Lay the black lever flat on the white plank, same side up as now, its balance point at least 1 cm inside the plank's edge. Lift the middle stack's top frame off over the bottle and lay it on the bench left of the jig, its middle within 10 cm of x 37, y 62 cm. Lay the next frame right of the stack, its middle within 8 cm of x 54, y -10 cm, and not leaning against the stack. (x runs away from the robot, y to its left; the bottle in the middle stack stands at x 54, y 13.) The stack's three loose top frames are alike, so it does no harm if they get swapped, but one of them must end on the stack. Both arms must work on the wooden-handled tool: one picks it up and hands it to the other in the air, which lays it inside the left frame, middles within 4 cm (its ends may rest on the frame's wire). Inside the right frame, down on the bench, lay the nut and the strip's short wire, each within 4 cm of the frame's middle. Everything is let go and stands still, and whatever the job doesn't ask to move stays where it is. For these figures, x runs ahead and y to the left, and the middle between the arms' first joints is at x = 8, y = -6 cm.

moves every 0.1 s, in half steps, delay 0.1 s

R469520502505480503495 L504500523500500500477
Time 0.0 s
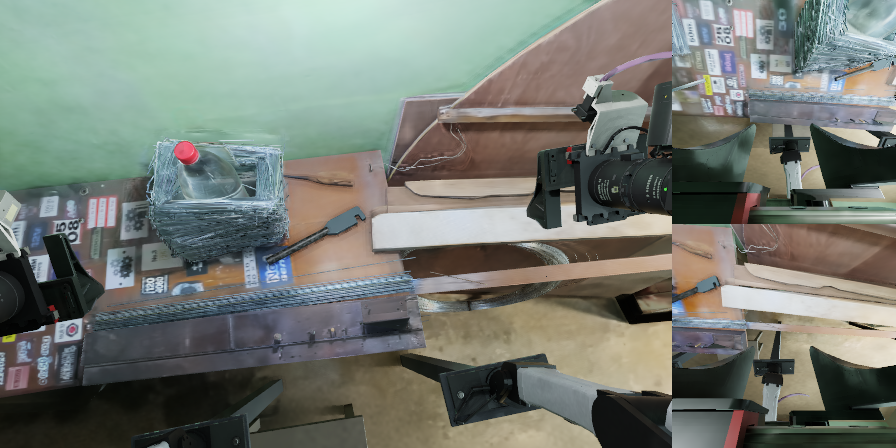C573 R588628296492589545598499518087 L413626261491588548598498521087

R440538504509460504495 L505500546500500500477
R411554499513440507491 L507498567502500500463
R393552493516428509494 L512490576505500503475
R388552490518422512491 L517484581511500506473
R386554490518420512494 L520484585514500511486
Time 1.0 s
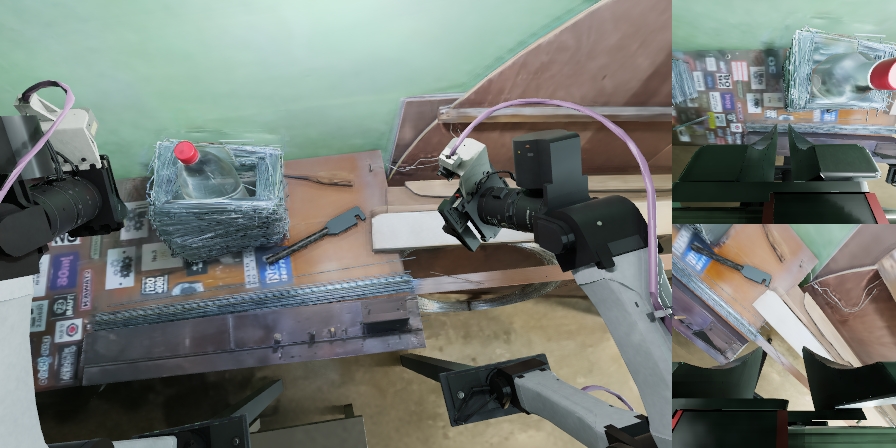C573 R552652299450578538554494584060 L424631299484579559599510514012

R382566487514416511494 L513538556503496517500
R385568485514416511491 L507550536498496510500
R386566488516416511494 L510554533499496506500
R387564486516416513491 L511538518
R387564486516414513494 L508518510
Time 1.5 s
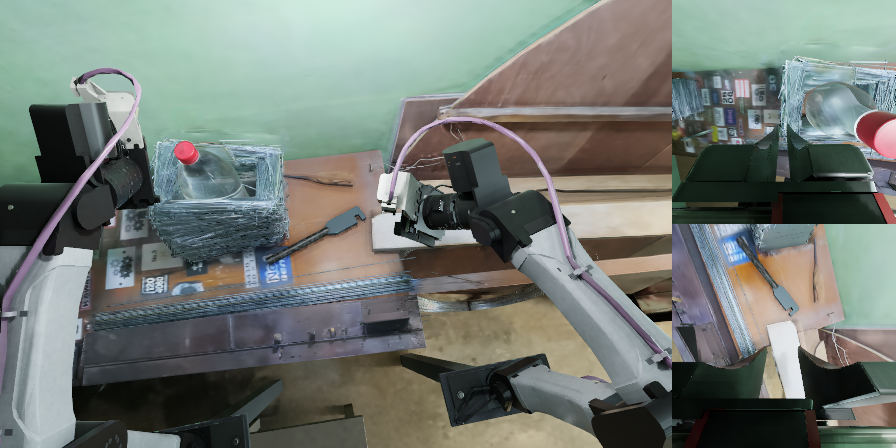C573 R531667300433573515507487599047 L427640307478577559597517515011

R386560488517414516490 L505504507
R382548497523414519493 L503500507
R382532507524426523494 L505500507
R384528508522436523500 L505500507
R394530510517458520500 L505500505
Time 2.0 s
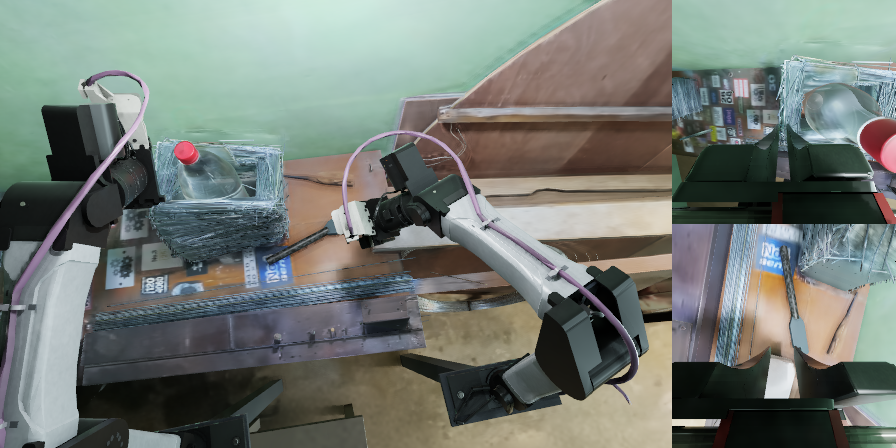C573 R512684299431571486462481591035 L427641308477577559597517515011

R398530512511474516500 L504500503
R408530510504486513500
R415530510500492510500
R442516503496496507500
R466502497497498505500
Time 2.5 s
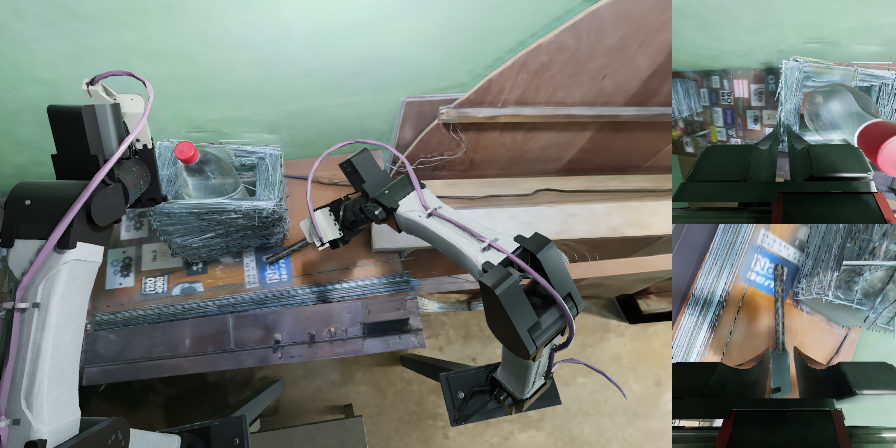C573 R497692302429568482454473584035 L427641308477577559597518515011

R478488500
R479484502499500506500
R482486500
R482486500499498506500
R484490497
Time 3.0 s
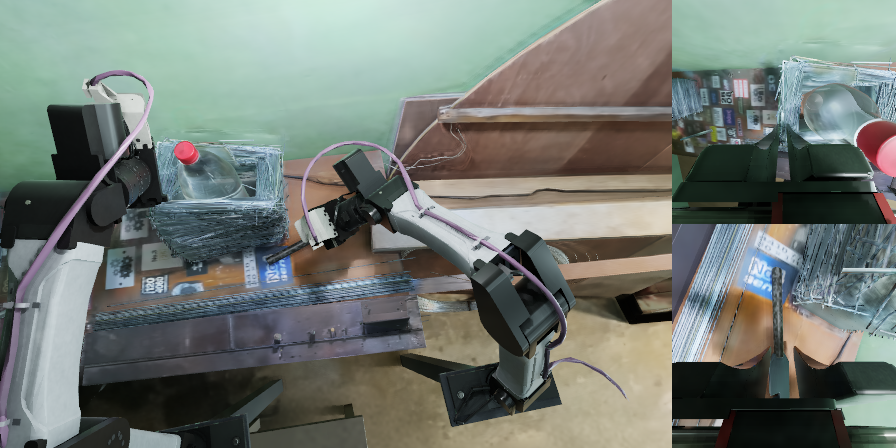C573 R495693302429568482454474585035 L427641308477577559597518515011

R489496496
R495500495
R496500497
hold
hold
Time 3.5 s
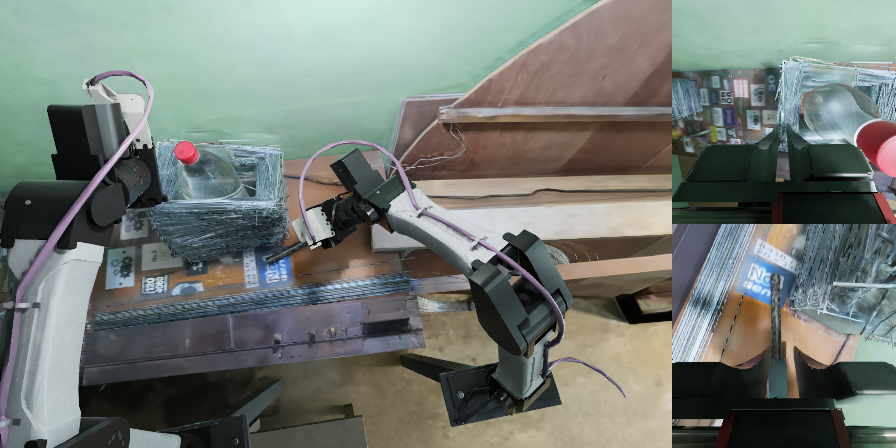C573 R493692302428566481454474585035 L427641308477577559597518515011

hold
hold
hold
R502516500 L508502502502504492500
R500530498500498500500 L516504501501508484500
R503542496500496498500 L525510499499510475507
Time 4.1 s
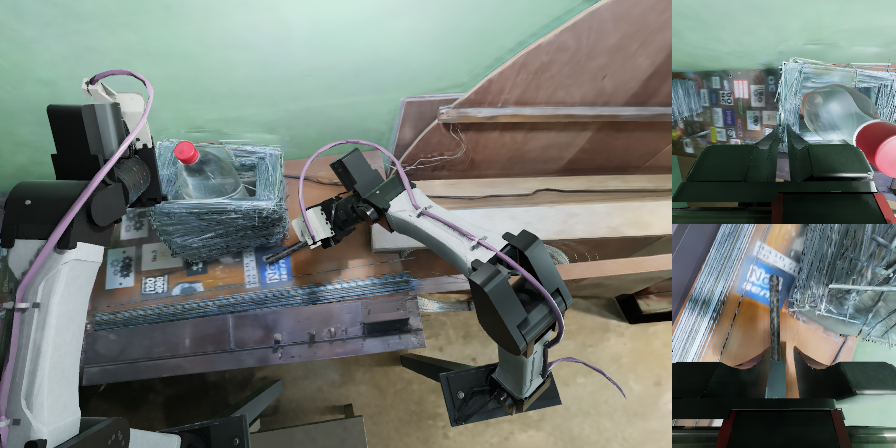C573 R493692302427566482454472584035 L427641308477577560597517515011

R508552491496494497500 L527512497498512471507
R508546489498494498500 L521518498496508477500
R510538490 L509524498493504484500
R512536490 L500528500492502490500
R516540489499498494500 L496532501491502494500
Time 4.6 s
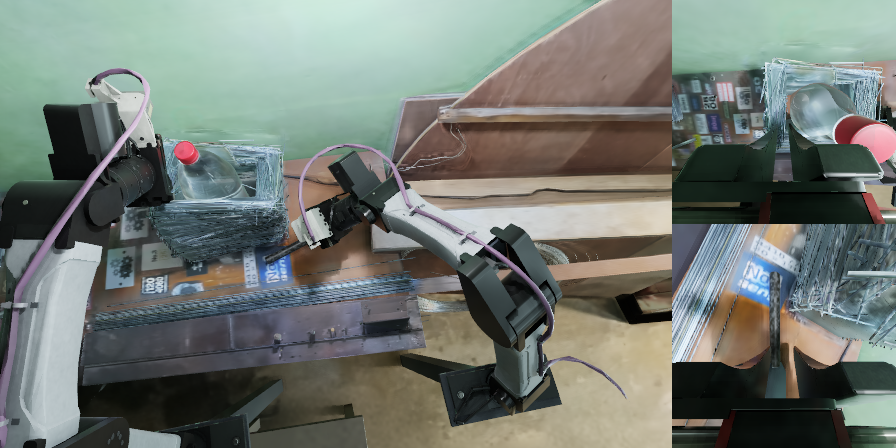C573 R491696303426564480453472584035 L432642309489579561599506510017

R518540489498498491500 L494532501491500494500
R518540489498500491500 L494530499491500496500
R518540489498500491500 L493524496493500496500
R518540489498500491500 L493520496495500497500
R518540489498500491500 L493516496495500497500
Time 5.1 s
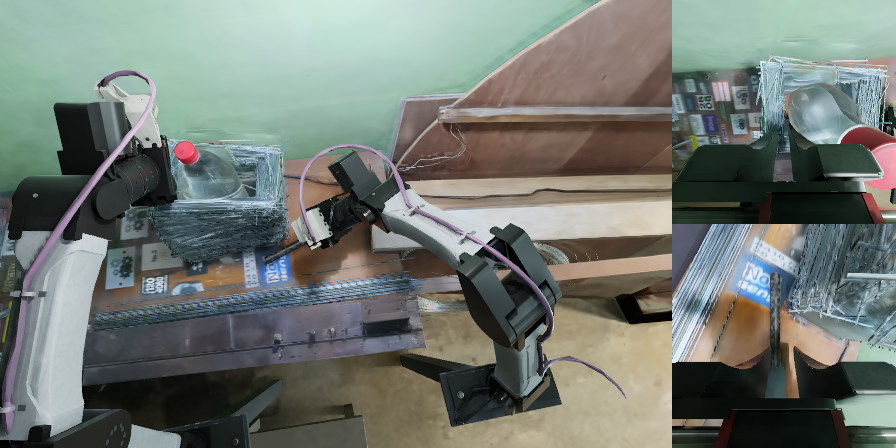C573 R491696303425564480453471583035 L433645310490580559599505509017

R518540489498500491500 L493516495495500497500
R520538490498500489500 L493516495495500497500
R515520495501500494500 L493516495495500497500
R511510498 L493516495
R511512498 L497512495
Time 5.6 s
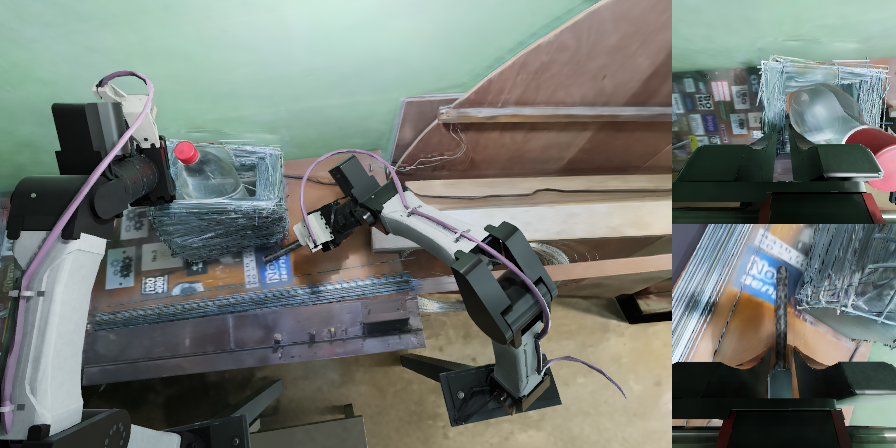C573 R492699302426564478452473583035 L432646310491581558599504510017

R513512498 L500510498
R513512498501502494500 L500504498
R513512498501502494500
R513512498501502494500
R513512498501502494500
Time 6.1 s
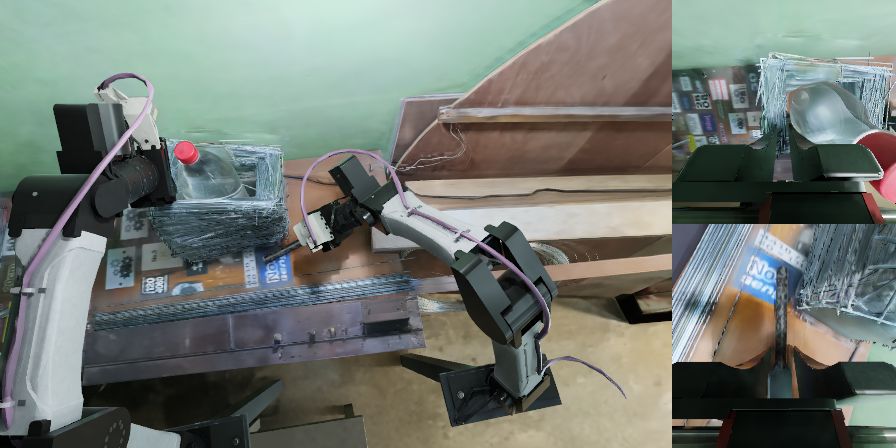C573 R492699302426564478452473583035 L432647310492582557599504509017

R513512498501502494500
R513510498501502494465 L498500500500500500482
R513508498501502494465 L498500500500500500482
R510504500501502496483 L500500500500500500494
R508506500501502496482
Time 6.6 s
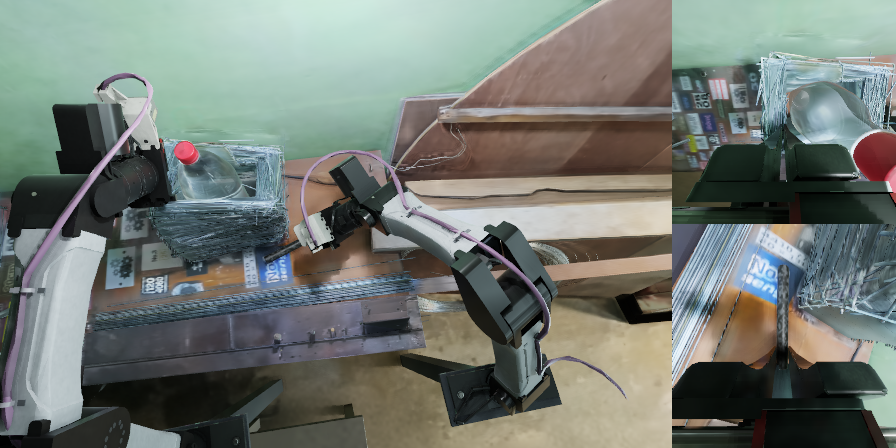C573 R492700301427565478452473583019 L432647310492582557599504509002

R508506500501502496482
R508506500 L500502500
R507486497 L500484498504500501499
R505468497 L500464498508500502499
R503448496 L500446498512500500499
R498428498 L503428496516500501499
R489410502508502502490 L502410502522502502499
R480392508511502506490 L502398502526502501499
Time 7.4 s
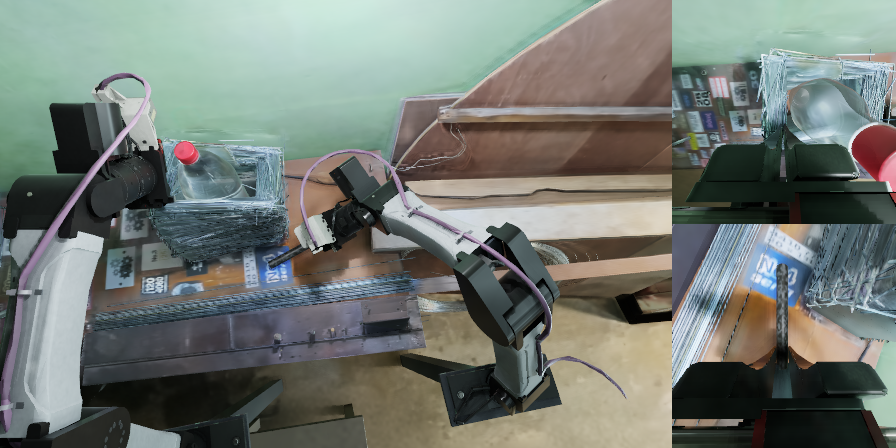C573 R495700298431568475450481584018 L432644309492582557600504509002

R476394516514502511490 L502412502524500503499
R471396523517500516490 L502430500520500502499
R471398525517500520490 L502440498518500502499
R471398525517500520490 L503440496516500501499
R471398525517500520490 L503440496516500501499
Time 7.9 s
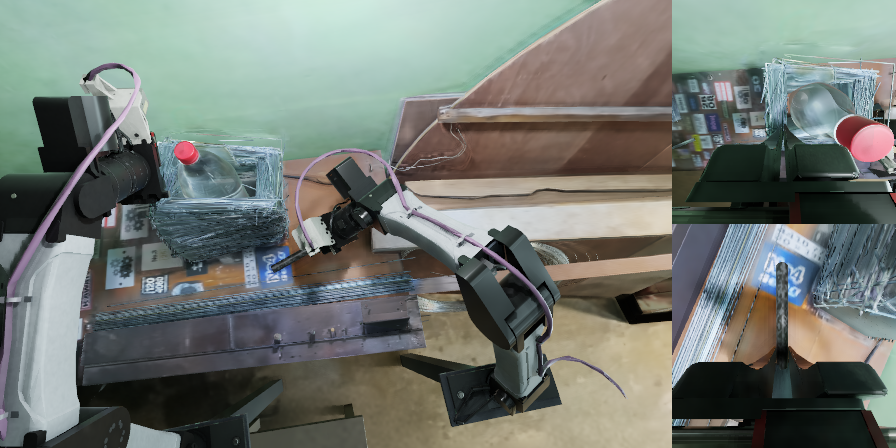C573 R496699297434571474450484585019 L432641309492580559600504509002

R469398524517500520490 L502440498518500502499
R471404521514500521490 L500450498516500501499
R475420511511498518490 L500464498510500500499
R483448503504498513490 L500482502
R491478496498498508490
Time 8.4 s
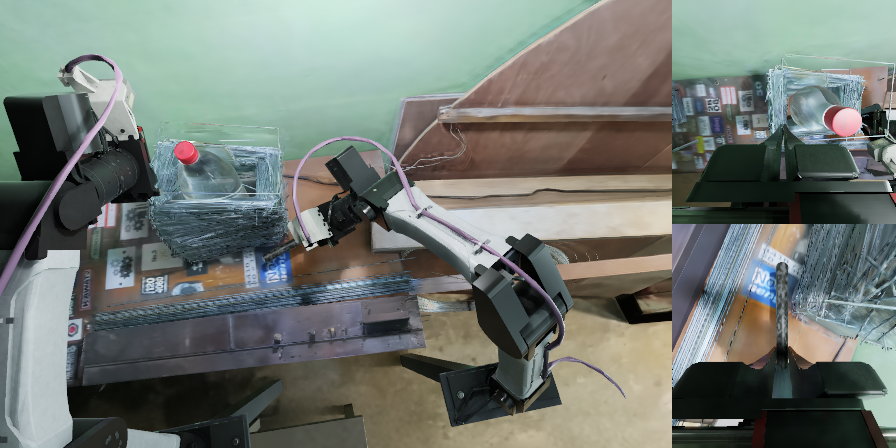C573 R493688301430568481452474584019 L432633309491575565600503509002

R497500493 L500508500
R499506494 L500510500
R501506496 L500510500
R501508496 L500510500
R503508496 L500508500
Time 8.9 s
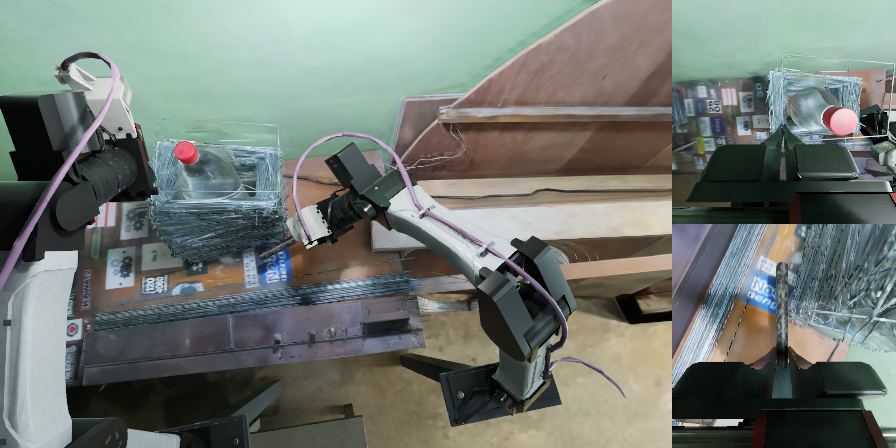C573 R492686300428566480452473584019 L432632309491575566600503509002

R502508498 L500508500
R502508498 L502508502
R502508498 L502506502
R502508498 L500506502
R502508498 L500506502
R502508498 L500506502
R502508498 L500506502
R502508498 L500506502
R502508498 L500506502
R502508498 L500506502
R502506498 L500504502
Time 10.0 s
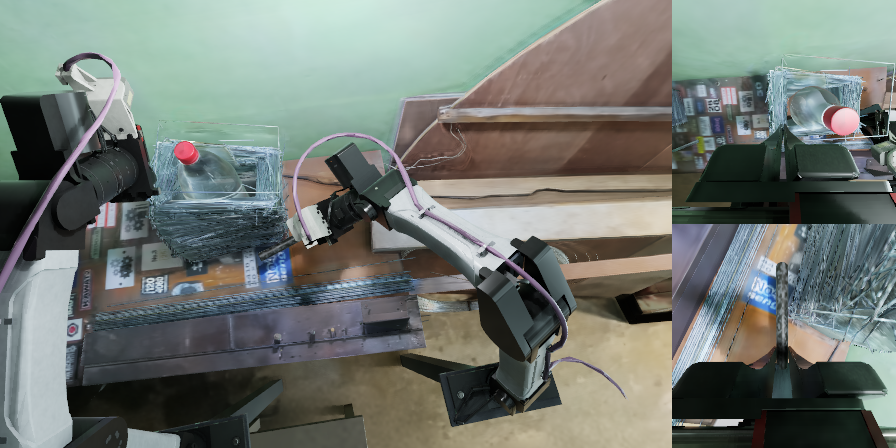C573 R492686300428566479452474584019 L432633309491575565600503509002

R502506500
R500504500
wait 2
R531498506500506500490 L491470492510496492499
R563492510500512500490 L483440484520494483499
R595482513500518500490 L476406475532490474499
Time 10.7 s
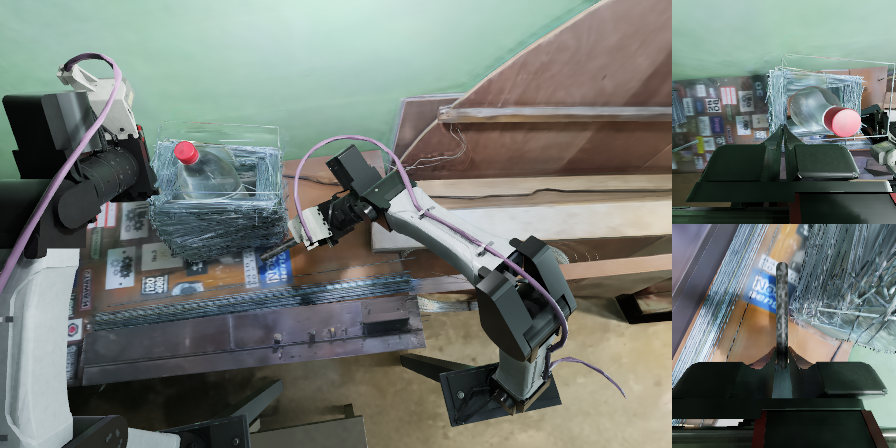C573 R495690298429567478452477585019 L431633309492575565600502510002

R608456530505524503490 L472374464541488467499
R610440532511524506490 L462376446541484469499
R611444526513524507490 L451398437534482474499
R619462515509524504490 L421442423522474482499
R625474508507524504490 L399478415511468488499
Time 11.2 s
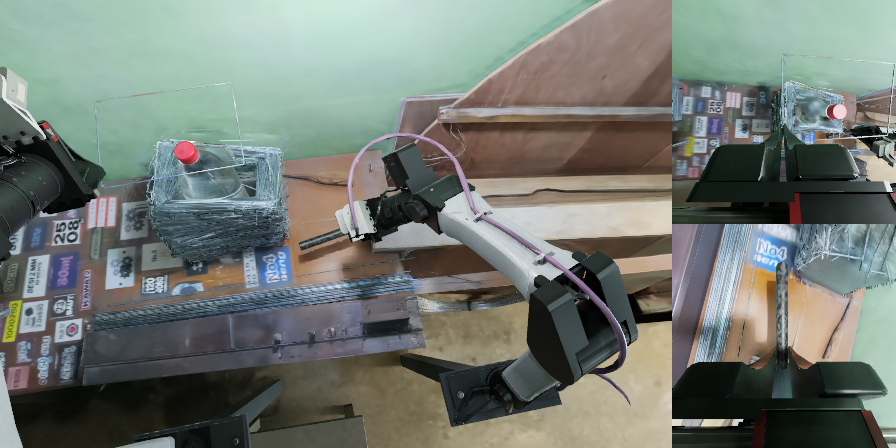C573 R519685302426567492469477592019 L417615301491560579596484523002

R629482505505524503490 L384498408504464493499
R630482503505522503490 L380500405505464495499
R628482501506522501490 L387510400507462497499
R628484501508520502490 L392518397506462499499
R606494501510516502490 L404540395502460498499
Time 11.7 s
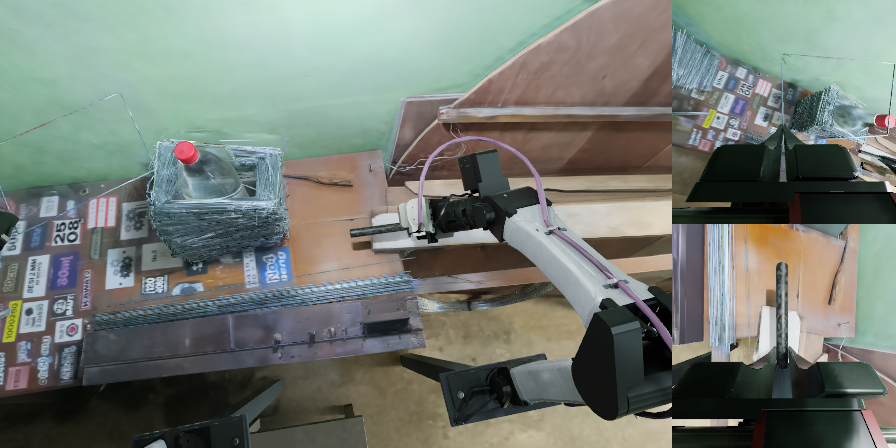C573 R548684303427568507489478597019 L389618281469561573584481551002

R586508501509514504490 L412558397498456498499
R553518498507506504490 L427584396495450493499
R533524498 L433598395495444493499
R518526502505496503490 L442610391495440493499
R514534501 L448614392495438493499
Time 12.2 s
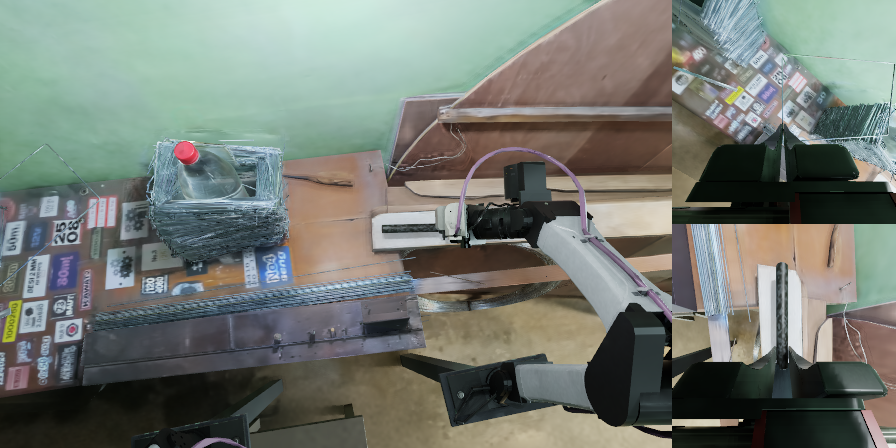C573 R560688304428567516496473596019 L371637261449565557562481576002

R509536496 L450618390493436493499
R505532493 L450620390493434493499
R501520494 L452622393493432493499
R501512496 L456622393493432493499
R501510496495500503516 L464618405495444495499
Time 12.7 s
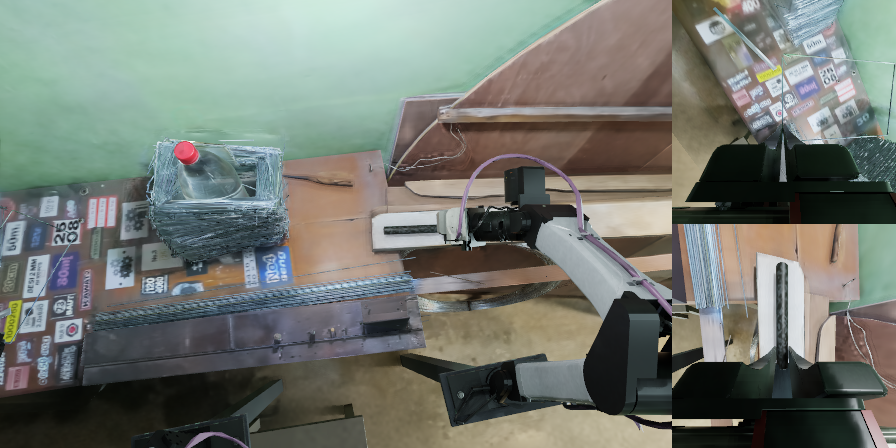C573 R561691304427567516495472596019 L362661243436570533530483594002

R501510494495500503516 L472622415495456495499
R501502494496500501514 L487628430495472495499
R509500494493500496500 L498632440495484495499
R511470494493502495500 L507618453497492493499
R512438502497502495500 L514606462495498493499
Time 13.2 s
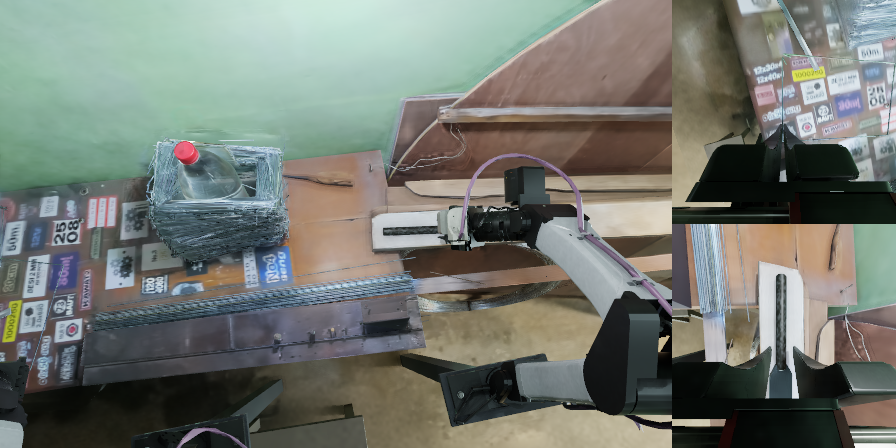C573 R560690303425565513494474596034 L355685229430569517508484598002

R492422521503502495500 L514582478497500493499
R473420535507502495500 L514570489497502493499
R440458547500508492500 L514548493
R412490552492516488500 L514534493
R402520560487524485500 L512518492
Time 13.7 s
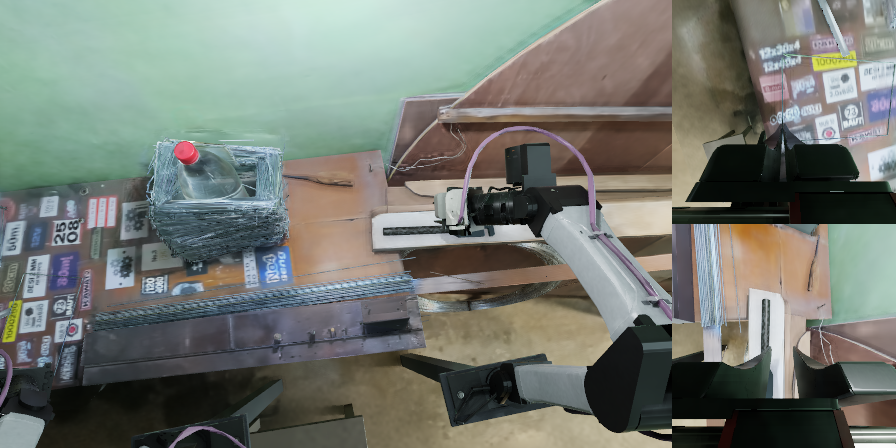C573 R549674311423562517492465593034 L355699226431571515506486599002

R406546563477530481500 L511514494
R411560566476534477500 L511512494500500498517
R410558572480536478500 L511510494500500498517
R411554576484536476500 L511504494500500498512
R411552580486538477500 L511498494
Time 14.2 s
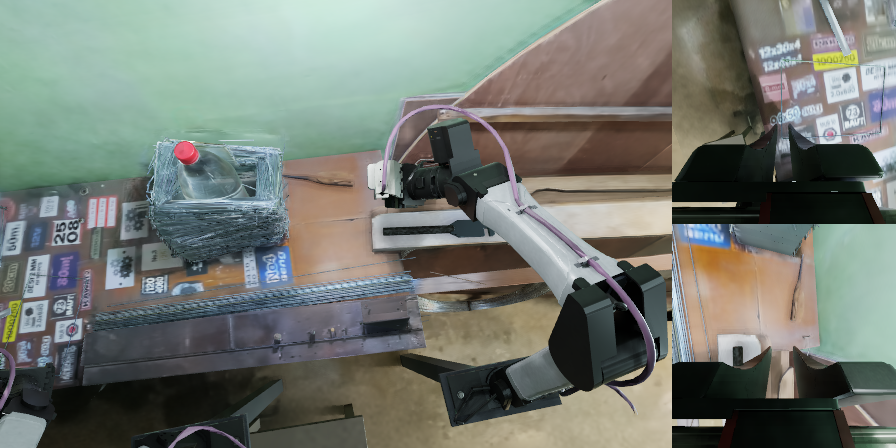C573 R524678323428567518497471596034 L356699226431571515506486599018

R424560575488534477500 L509468494
R436566567490530480500 L505438495
R454576556488524479500 L489430502504500509500
R462580548486520479500 L471436511507500516500
R484564531489518482500 L480460508504500511500
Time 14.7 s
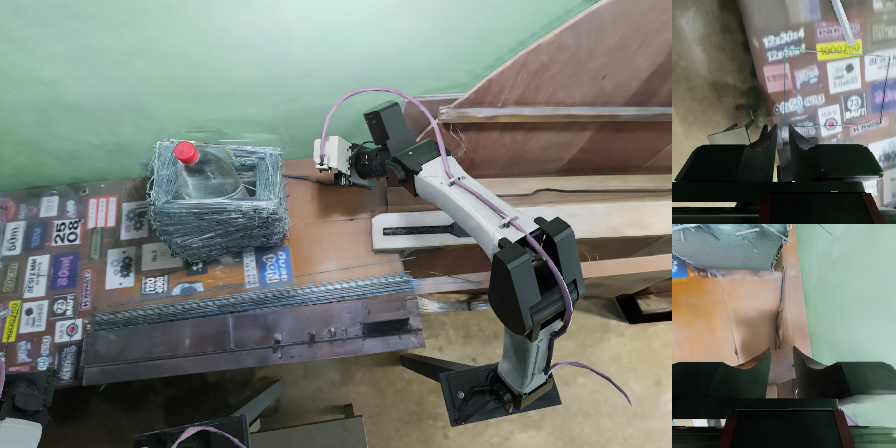C573 R507686334433572520504476597034 L359696225435574514506487599018

R500546518495514485500 L487474504503500507500
R512530511496512487500 L487472506505500507500
R512524511498512487500 L487472506505500507500
R513528509498512487500 L489474504503500507500
R513530509498510487500 L491482502503500507500
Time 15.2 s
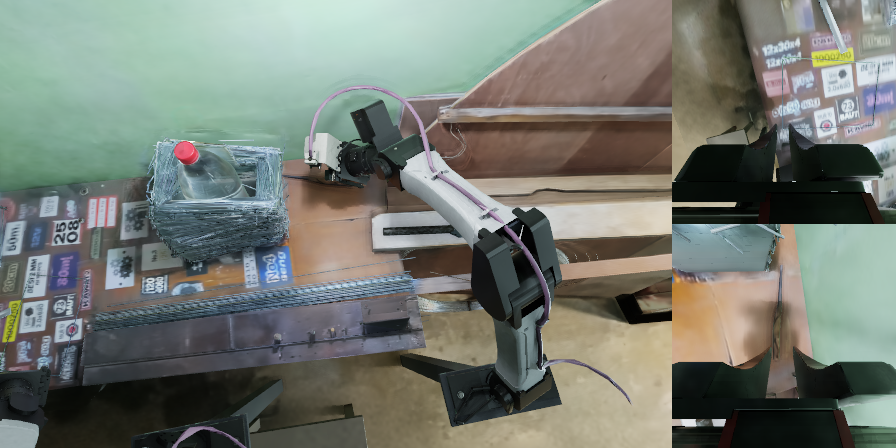C573 R505689336436574521506478597034 L357693225433573515506486599018

R511528506498508489500 L496492501
R509522504498506491500
R505510503499504496500
hold
R498496502
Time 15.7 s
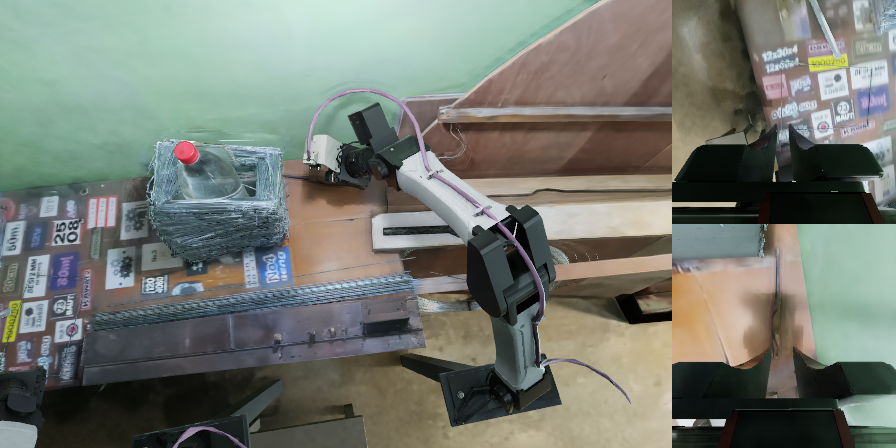C573 R507693337441577522509479597034 L357692225432572515506485599018

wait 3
L502504498
R498510498498500500500 L502504498
R497524495496500497500 L502504498
R499534494495500497500 L504504499
R502542492493500495500 L504504499
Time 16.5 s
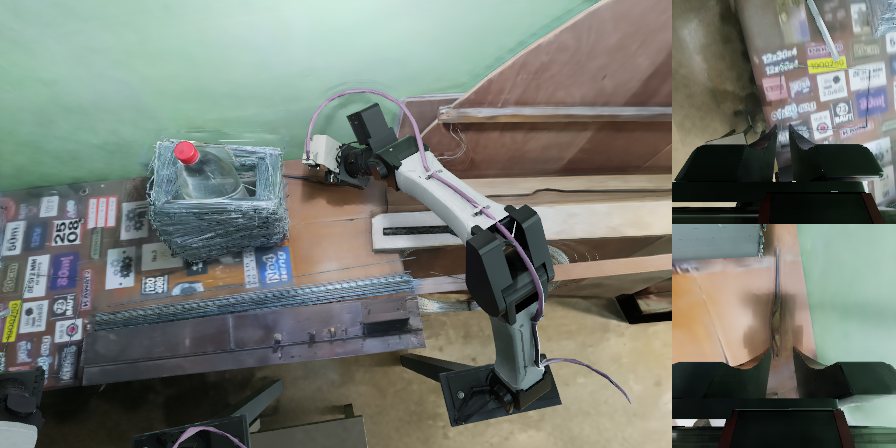C573 R506694337441578521509480598034 L356692226431571515506485599018

R503534495495500497500 L504504499
R503524496 L504504499
R502516498496500497500 L504504499
R503516496 L504504499
R503516496 L504504499
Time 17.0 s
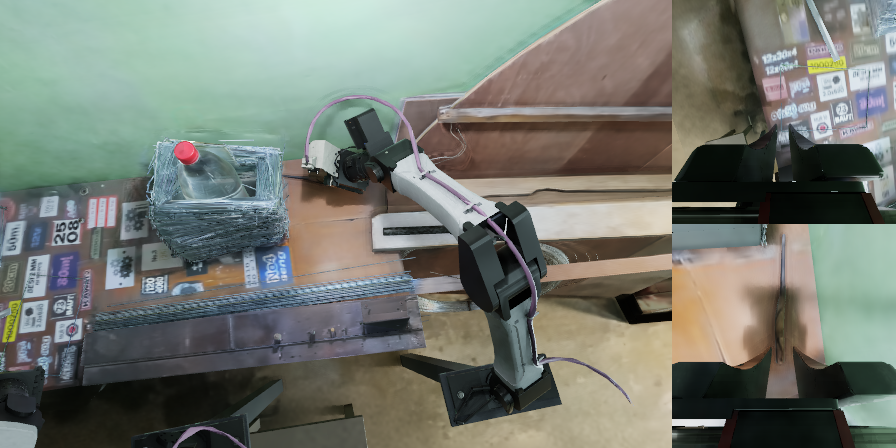C573 R506699336442580519509483598034 L356691226431571515506485599018

R503512496 L504504499
R503510496 L502504498
R503510496
R503510496
R503508496
R503508496
R502508498
R502508498
R502506498
hold
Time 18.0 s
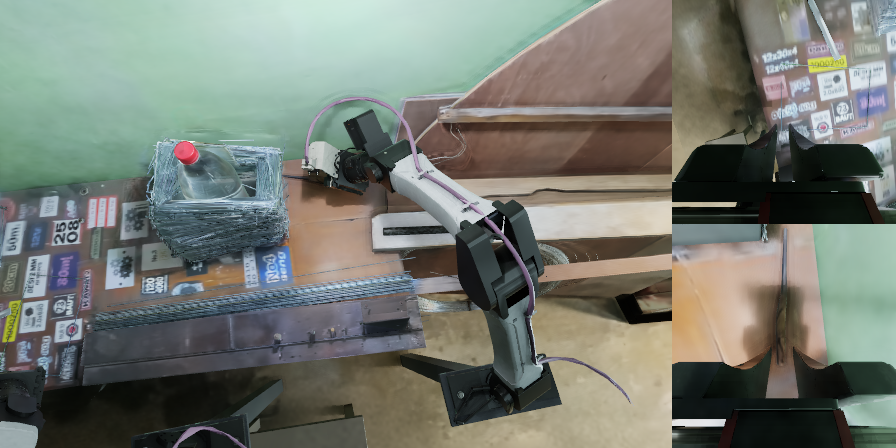C573 R507701336443580518509484598034 L356692225431571515506485599018

hold
hold
R502504498500500500466 L505470503
R502506498500500500466 L513440507
R502508498500500500486 L516404522501512506505
R503508496498500500487 L510376541503522515505
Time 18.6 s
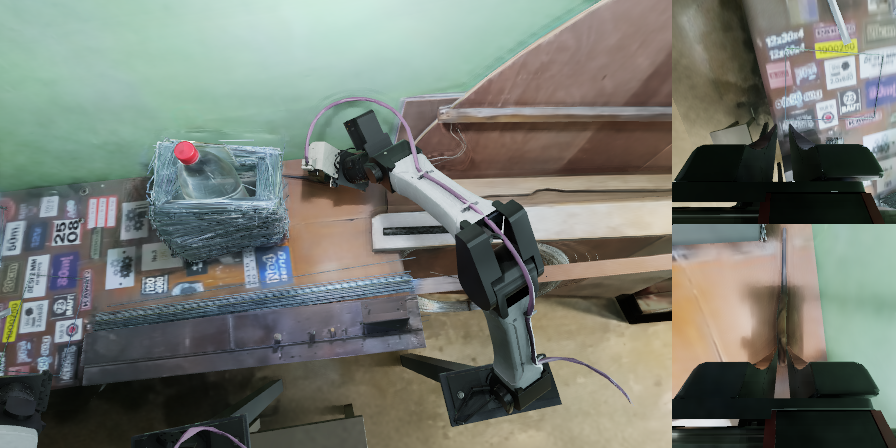C573 R506701336443580519509483598013 L362689223436576513506488599019

R503508495498500500487 L531384561499544514509
R503508495498500500487 L549400571494560509506
R513490496502500500490 L561412575490572508509
R521472498504500503490 L564412576490576508506
R537440499509500506490 L575414576492578509509
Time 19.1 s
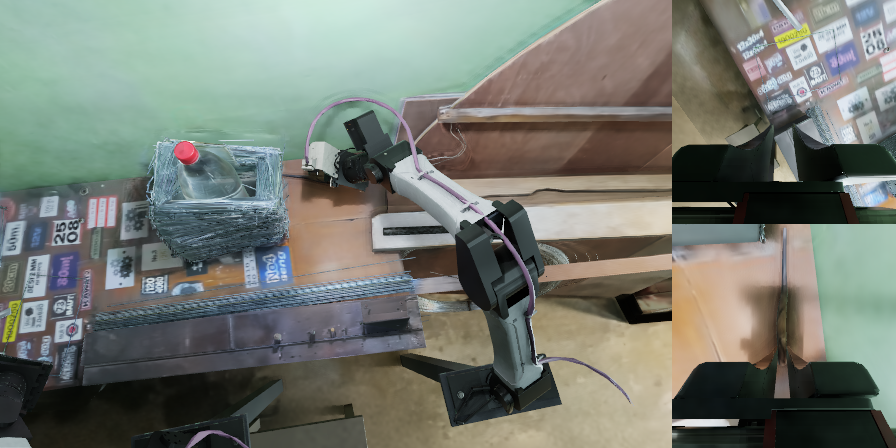C573 R506701336442579519509482598013 L373674232443577528535493593032

R549408500515498509490 L583418578492578509506
R555378509520500514490 L595426576494578509508
R552352516527498518490 L604432574496576509505
R541362488538480516490 L605442566502574509500
R533386456545462511490 L604446561507574507500
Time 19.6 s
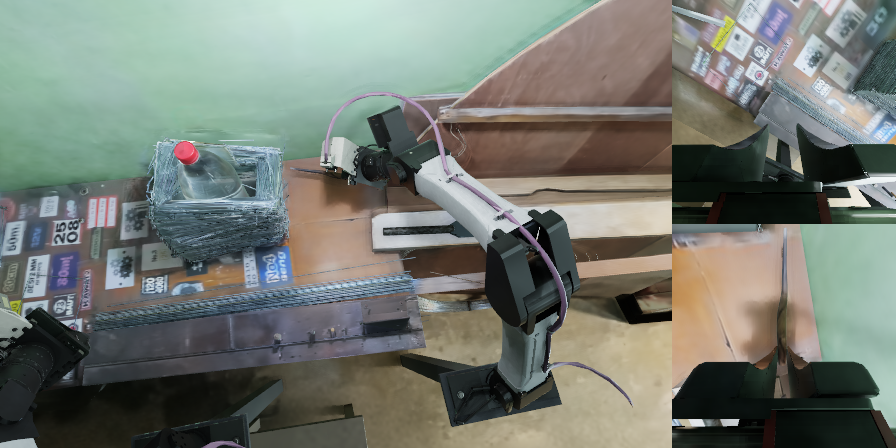C573 R516690335441577525511477597014 L394664244464581546577499564043

R529408428550448506490 L611454557509574506500
R524416421554440505490 L619458556509576504500
R515418423560438504490 L630462554510576502500
R505420425562436504490 L636464553510574502500
R484426415561444510490 L642466553510574502500
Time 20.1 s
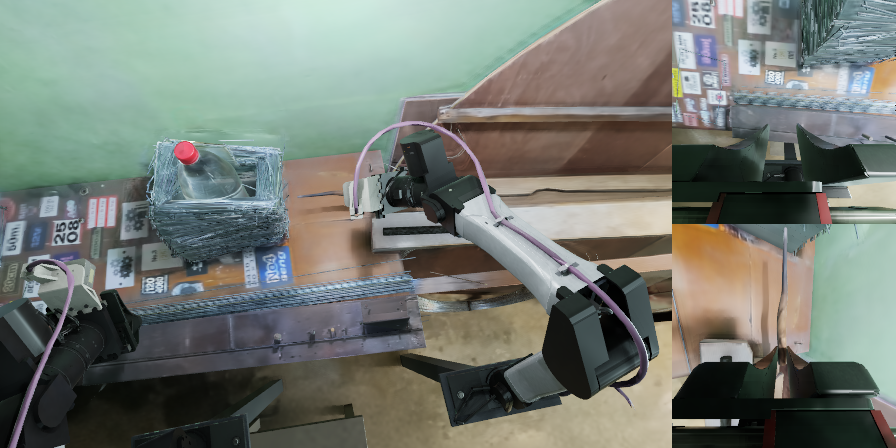C573 R523679320432569526484451586014 L418661254491581559599499517043

R466432406560452516490 L645468549510572500500
R434444389555460521490 L645472551508572500500
R417456382548466524490 L647476552507570497500
R411470384542474523490 L649476552507572497500
R415482392538482522490 L651476550507572497500
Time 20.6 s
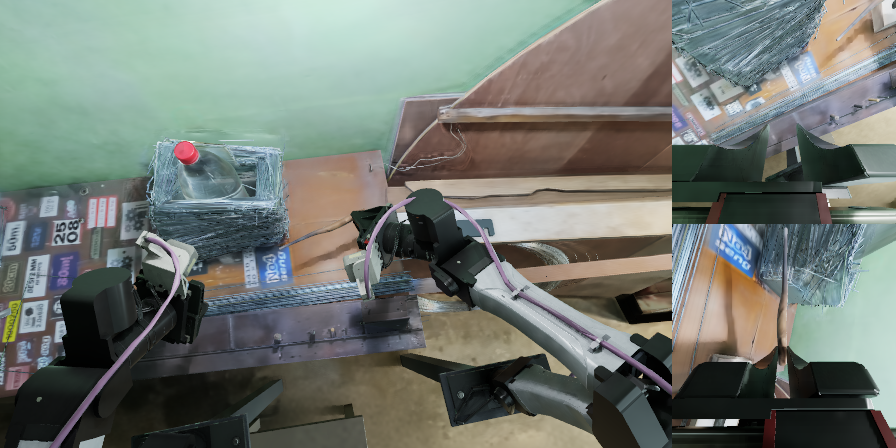C573 R508670297415545526471418549014 L451659264524579556592499462043

R426484408535488519490 L653476549509572498500
R438486422529494516490 L656476547509574498500
R469492461518502510490 L633488541507564495500
R493502493508508502490 L611500536507554495500
R508500512502510498490 L575518525505534495500
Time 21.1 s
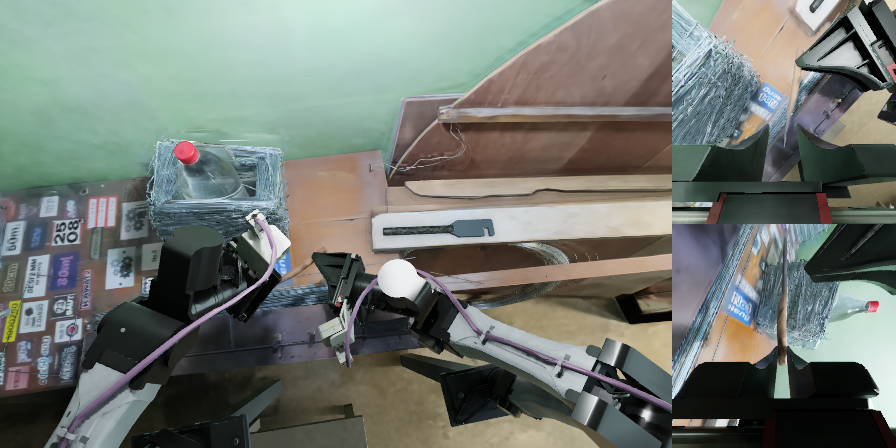C573 R495669281408531524477408530014 L477660273546579541568499426043

R506490511502506500490 L551530518505520495500
R503488507 L533542511503512496500
R503488505 L523564498496508499500
R501488504 L518554493494506501500
R501488504 L516534491494506501500
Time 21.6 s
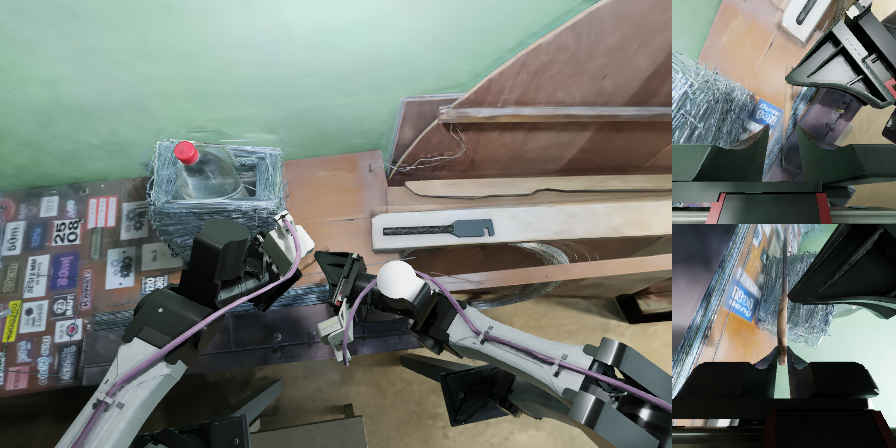C573 R495670282409532526476408531014 L482667276550576541562501422043

R501488504 L515514495
R500486502 L517508497
R500486502 L517510497
R500486502 L515510497
R498490502 L513508496
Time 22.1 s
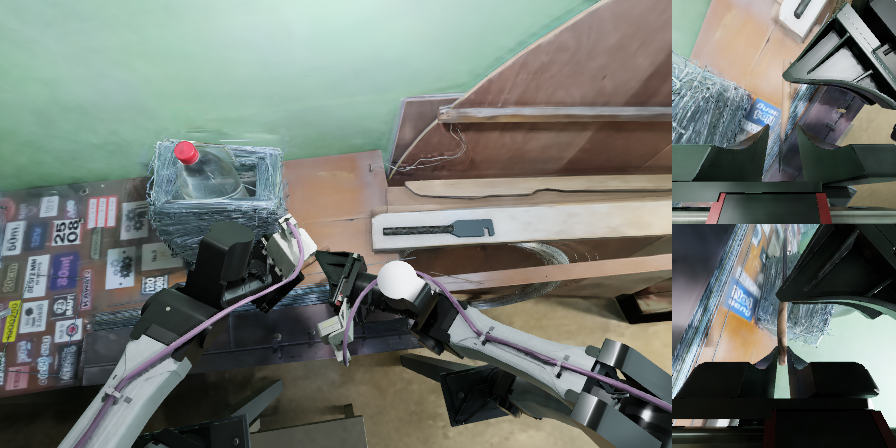C573 R496669282409532527477408530014 L483668276550577540561500421043

R498494502 L509504498
R498496502 L504502499
R498496502
R498496500
R498496500
R498496502
R498496502
R498496500
hold
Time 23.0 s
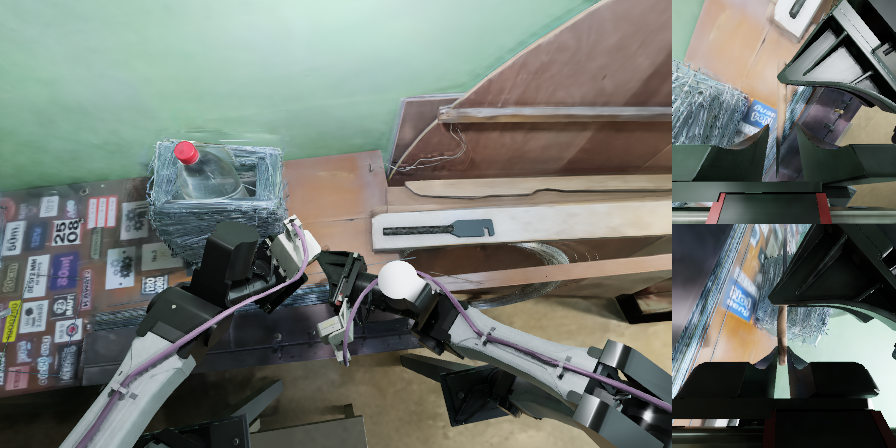C573 R496668282409531527477407530014 L484669275551577538560500420043

hold
hold
L500500500500498500460
L500500500500498500460
L500500500500498500477
L500500498498500500488
